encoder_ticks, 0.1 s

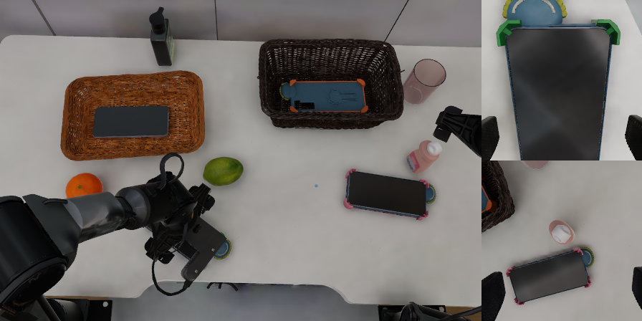R joints -16 77 -62 0 59 10, 297 -384 233, 31 -6 -95, -39 -92 -7, 99. L joints -48 105 -45 0 37 76, 175 108 44, -1 2 -100, -82 57 2, 99. Camera 3 1 907, 35 0 -94, 2 -100 1
1868,2919,1346,2046,2714,2166,99,1501,3238,1541,2046,2468,2916,99

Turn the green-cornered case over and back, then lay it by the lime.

1868,2919,1346,2046,2714,2166,100,1507,3266,1555,2039,2424,2932,100
